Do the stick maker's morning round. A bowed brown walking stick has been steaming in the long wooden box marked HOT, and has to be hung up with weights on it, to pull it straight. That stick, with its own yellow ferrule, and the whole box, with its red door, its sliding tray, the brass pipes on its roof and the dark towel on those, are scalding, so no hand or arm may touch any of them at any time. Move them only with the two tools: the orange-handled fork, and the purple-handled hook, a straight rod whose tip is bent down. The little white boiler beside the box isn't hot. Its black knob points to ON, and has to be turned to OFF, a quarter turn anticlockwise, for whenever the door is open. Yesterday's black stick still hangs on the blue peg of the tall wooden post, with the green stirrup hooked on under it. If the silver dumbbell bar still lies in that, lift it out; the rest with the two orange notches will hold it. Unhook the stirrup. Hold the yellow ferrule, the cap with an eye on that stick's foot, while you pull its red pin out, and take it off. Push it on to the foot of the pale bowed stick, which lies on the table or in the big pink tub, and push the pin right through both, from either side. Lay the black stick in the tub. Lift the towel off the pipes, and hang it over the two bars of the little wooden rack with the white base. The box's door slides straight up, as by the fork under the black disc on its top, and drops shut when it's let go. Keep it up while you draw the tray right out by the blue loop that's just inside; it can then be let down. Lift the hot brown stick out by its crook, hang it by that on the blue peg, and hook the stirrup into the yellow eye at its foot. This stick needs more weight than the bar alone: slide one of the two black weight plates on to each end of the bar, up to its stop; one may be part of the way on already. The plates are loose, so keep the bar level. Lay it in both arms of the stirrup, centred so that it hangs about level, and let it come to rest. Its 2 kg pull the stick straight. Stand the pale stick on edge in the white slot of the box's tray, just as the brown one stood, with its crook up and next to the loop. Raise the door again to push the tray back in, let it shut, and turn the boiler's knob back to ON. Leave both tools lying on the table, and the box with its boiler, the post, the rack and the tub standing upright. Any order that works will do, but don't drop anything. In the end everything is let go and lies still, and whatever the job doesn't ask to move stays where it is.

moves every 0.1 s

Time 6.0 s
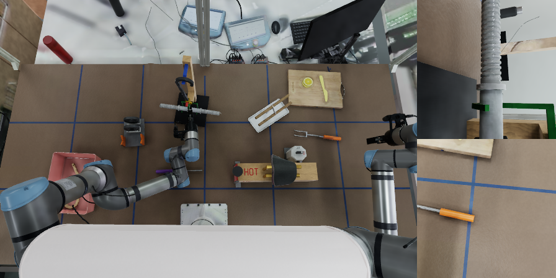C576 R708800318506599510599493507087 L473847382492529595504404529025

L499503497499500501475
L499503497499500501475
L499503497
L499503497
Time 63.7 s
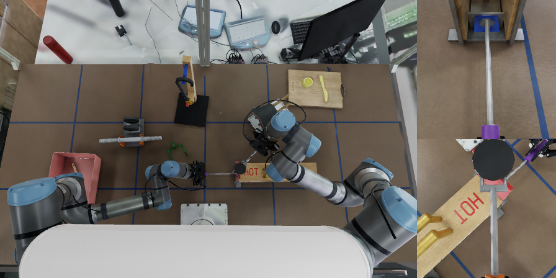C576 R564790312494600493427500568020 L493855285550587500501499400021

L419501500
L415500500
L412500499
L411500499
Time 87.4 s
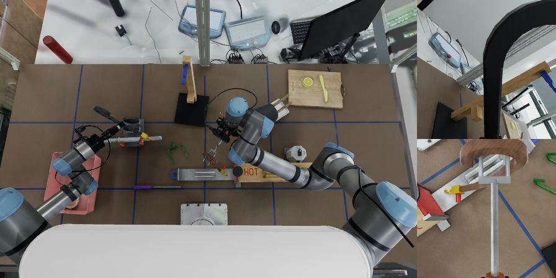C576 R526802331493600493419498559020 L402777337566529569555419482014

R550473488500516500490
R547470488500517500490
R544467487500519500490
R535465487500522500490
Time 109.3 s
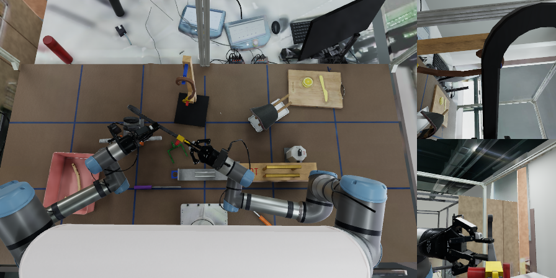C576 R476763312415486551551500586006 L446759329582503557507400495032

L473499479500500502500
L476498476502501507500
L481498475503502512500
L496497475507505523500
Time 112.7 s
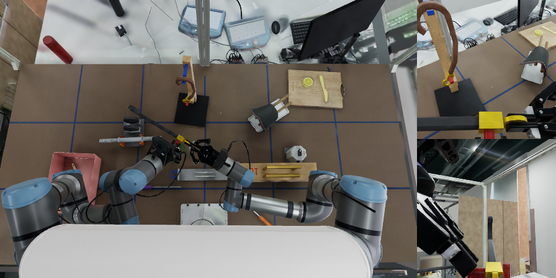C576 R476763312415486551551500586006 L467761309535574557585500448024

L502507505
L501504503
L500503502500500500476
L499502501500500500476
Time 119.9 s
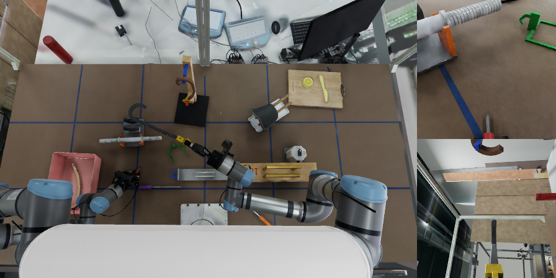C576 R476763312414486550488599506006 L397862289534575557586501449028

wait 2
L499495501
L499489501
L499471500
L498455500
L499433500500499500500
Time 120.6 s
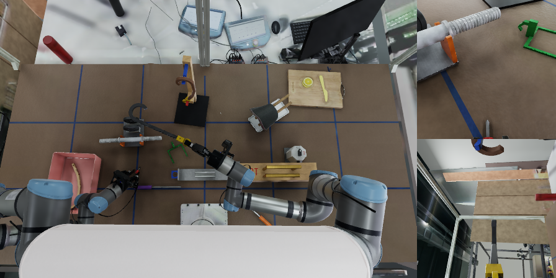C576 R476763312414486550488599507006 L397856289534575557586501449028

L499416501
L503404503497493499500
L505397506495488498500
L511395509491479497500
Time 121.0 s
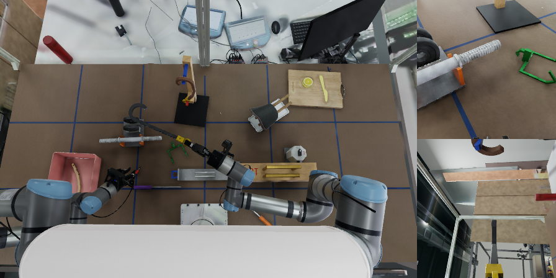C576 R476763312414486550488599507006 L398834290531575558588499453028

L514394512488471495500
L518397515485463494500
L520400517483458493500
L521406518482455493500
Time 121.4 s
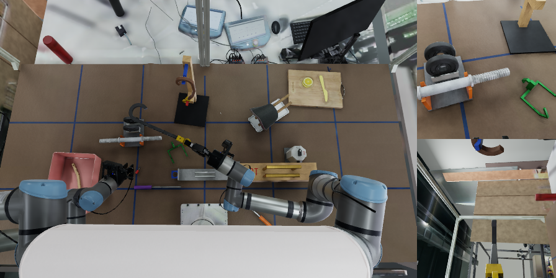C576 R476763312414486550488599507006 L402810294519581555597491480028

L521410518482454492500
L520416517482455493500
L519420516482457493500
L518423515483458493500
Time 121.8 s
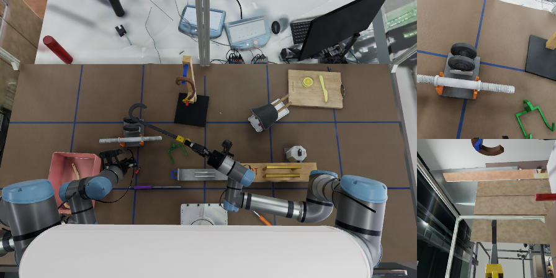C576 R476763312414486550488599507006 L408790298504588547597485518028

L518425514483459493500
L520422515483457492500
L522419515482455492500
L525413517481452492500
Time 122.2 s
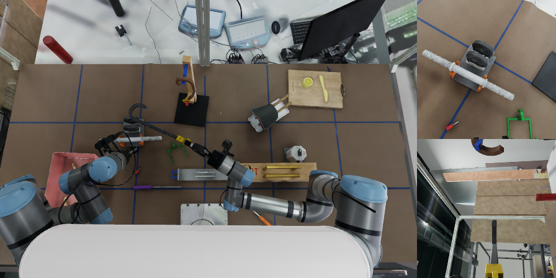C576 R476763312414486550488599507006 L412775302496594535586485549028

L528408518480450491500
L534414523481453492500
L539421527482456492500
L549442536486466494507
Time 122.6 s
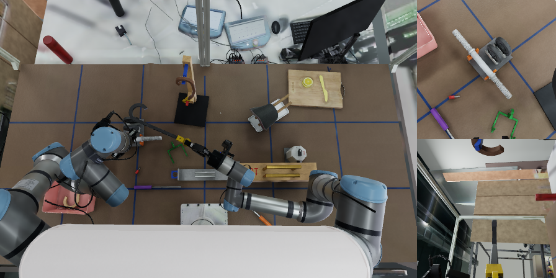C576 R476763312414486550488599507006 L420753308492599515556492583028

L556461545490475495507
L559480549494484497511
L559494551496491498511
L549501543498495499508
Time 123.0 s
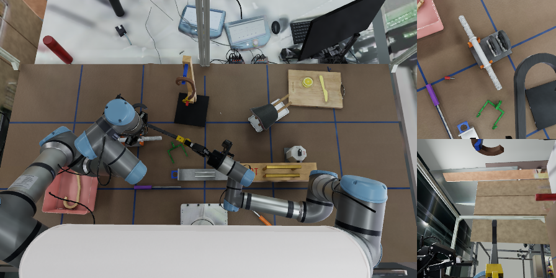C576 R476763312414486550488599507006 L434746319493600507541497591036

L539504535499498499505
L526504523
L517503514
L510502507
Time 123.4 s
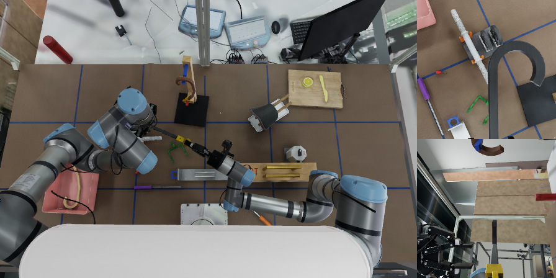C576 R476763312414486550488599507006 L441747325493600506540497592040

L505501504
L503500502
L502500501
hold
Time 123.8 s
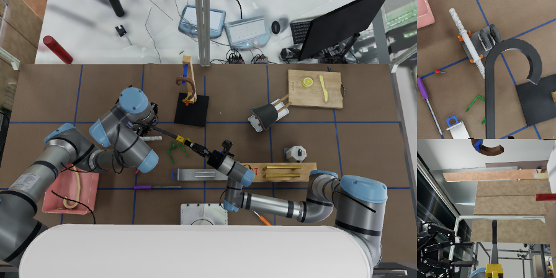C576 R476763312414486550488599507006 L442747326493600506540497592040

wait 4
L500507500
L499514500
L498529502499499501500
L497541503
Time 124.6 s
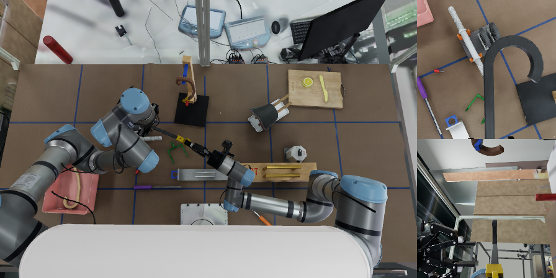C576 R476763312414486550488599507006 L442750326494600506540497592040

L497542503
L496539503
L497527502
L497518501
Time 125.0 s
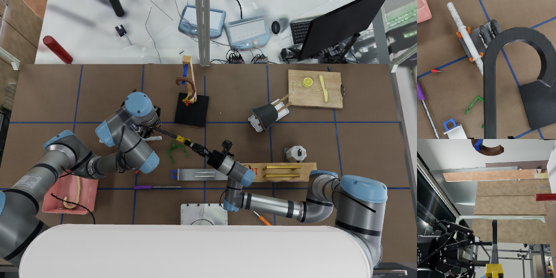C576 R476763312414486550488599507006 L442759327493600505540498592040

L498510501
L498505500
L498503500500500500461
L498502500500500500461
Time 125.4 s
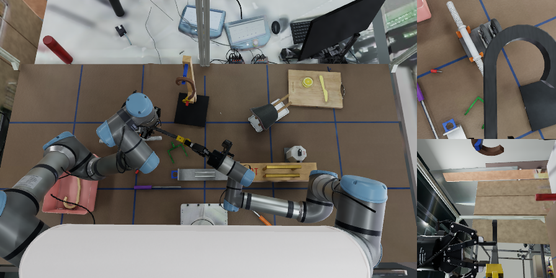C576 R476763312414486550488599507006 L442761327493600505540498592040

L498501500500500500461
hold
L500500500500500500469
L500499500500500500483
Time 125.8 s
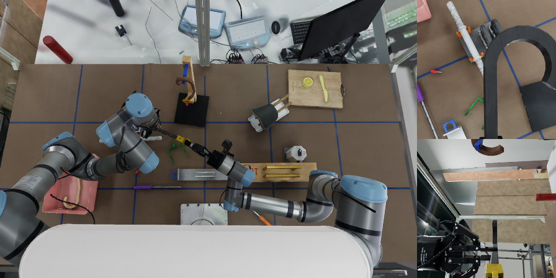C576 R476763312414486550488599507006 L441761327493600505539498592014

L500499500500500500486
L500499500500500500486
L500499500500500500486
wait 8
L495500503
L489499505
L480497509
L471497513
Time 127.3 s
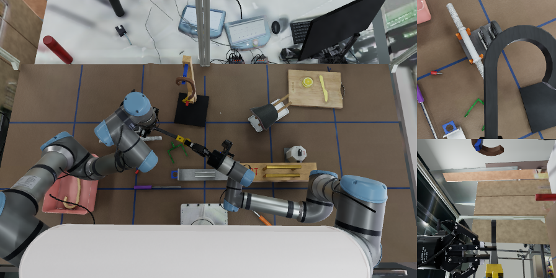C576 R476763312415486550488599507006 L439760328493600505540498592014

L463495511
L456494509
L444497501500501500490
L434500493500503500490
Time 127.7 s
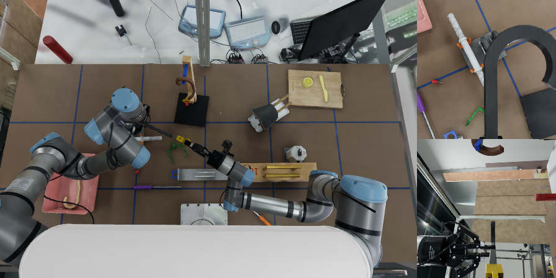C576 R476763312414486550488599507006 L429759330493600505540498592014

L423513480499508500490
L416524468499514500490
L413536459498518499490
L411543452498522499490
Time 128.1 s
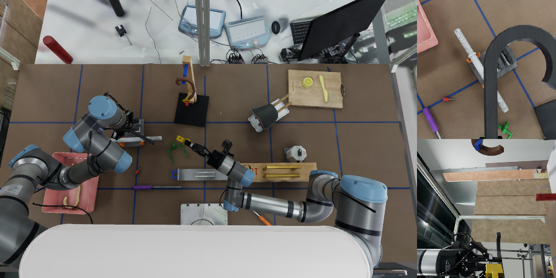C576 R476763312414486550488599507006 L413763325494600505547498588014

L411548448498523499490
L411550446498524499490
L411551444498525499490
L412551444498525499490
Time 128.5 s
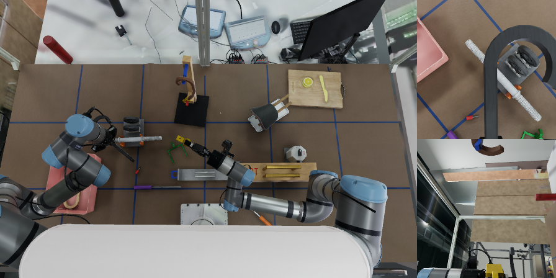C576 R476763312414486550488599507006 L388776312496600505565499576014

L412551443498525499490
L412551443498526499490
L412552443498526499490
L412552443498526499490
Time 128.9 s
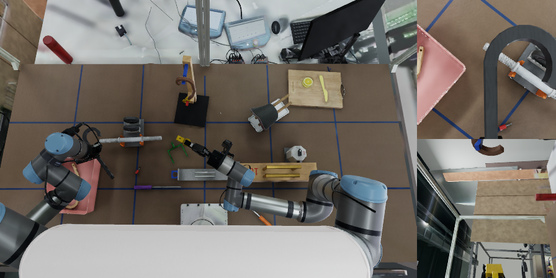C576 R476763312414486550488599507006 L367789300498600504580499560014

L411553443497525499490
L411553443497525499490
L411553443497525500490
L411553442497525500490
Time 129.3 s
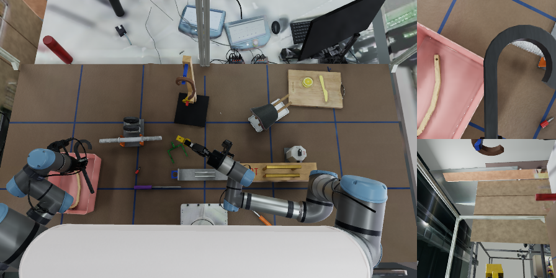C576 R476763312414486550488599507006 L346802287499600502591500542014

L418558447498523500490
L425562451498521499490
L444566463499515500490
L460569474499510500490
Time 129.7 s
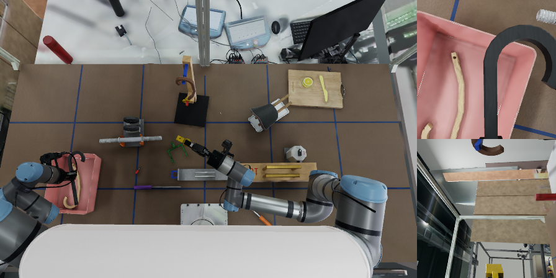C576 R476763312414486550488599507006 L329816276500600501597500525014

L475559484499506500490
L486549490
L492533495
L496521497
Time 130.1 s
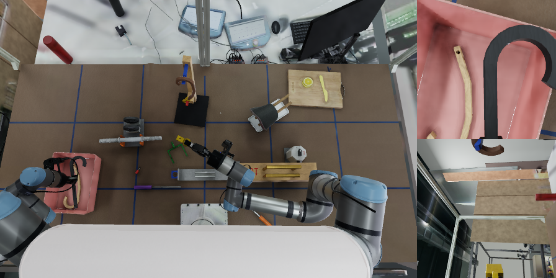C576 R476763312414486550488599507006 L325828273500600500598500522014

L498512498
L498506499
L499503499
L499502500
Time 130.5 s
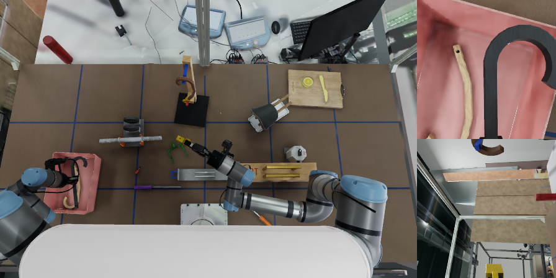C576 R476763312414486550488599507006 L324830273500600500598500522014

hold
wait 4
L500505500
L500511500
L500528499
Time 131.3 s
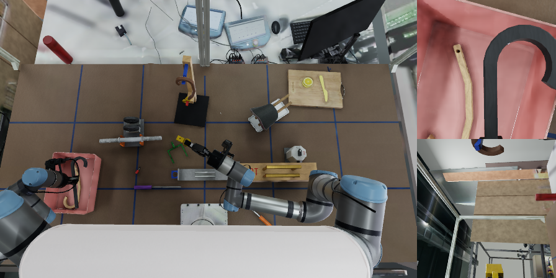C576 R476763312414486550488599507006 L324832273500600500598500522014

L500543499
L500560499
L500573499
L501573499
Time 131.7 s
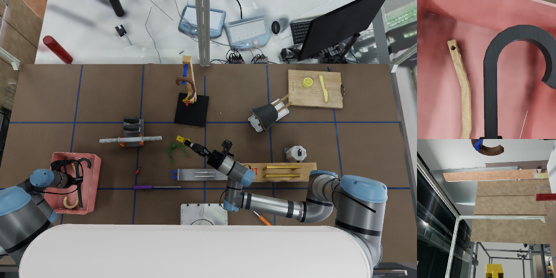C576 R476763312414486550488599507006 L324842273500600500598500522014

L501569499
L501555499
L501542499
L501527499
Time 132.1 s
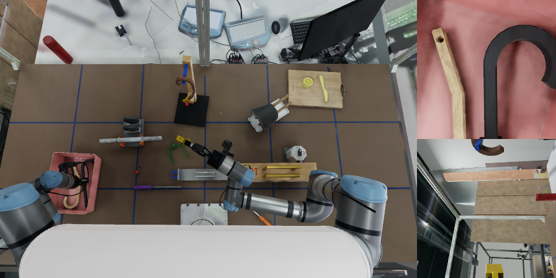C576 R476763312414486550488599507006 L324858273500600500598500522014

L501516499
L501508500500499499514
L501504500500499499509
L500502500500500500509
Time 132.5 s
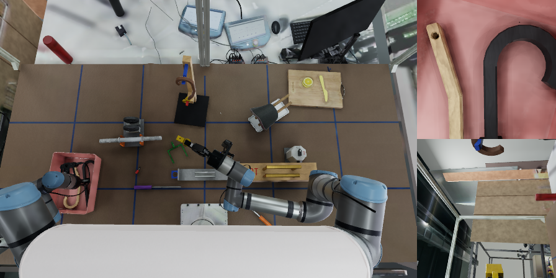C576 R476763312414486550488599507006 L324862273500600500598500522014

L500501500499500500509
L500501500499500500509
hold
hold
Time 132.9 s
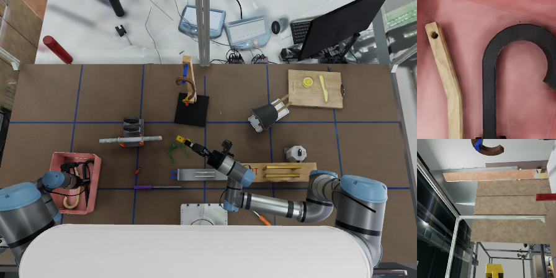C576 R476763312414486550488599507006 L324862273501600499598500522023

hold
hold
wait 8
L501494500
L501489500
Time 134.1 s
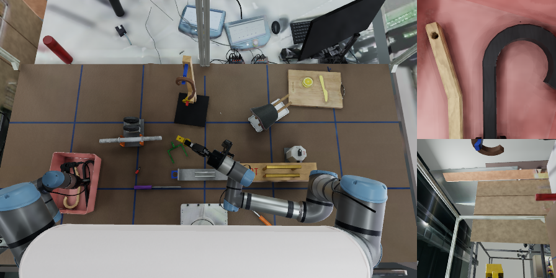C576 R476763312414486550488599507006 L324862273501600499598500522023

L500477500
L498467500
L493464505500497500500
L489464509500494500500
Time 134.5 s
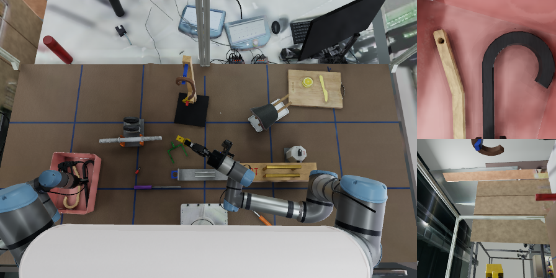C576 R476763312414486550488599507006 L324856273501600499597499523023

L479470520500489500500
L470476530500484501500
L464482536500481501505
L462487541501479501505
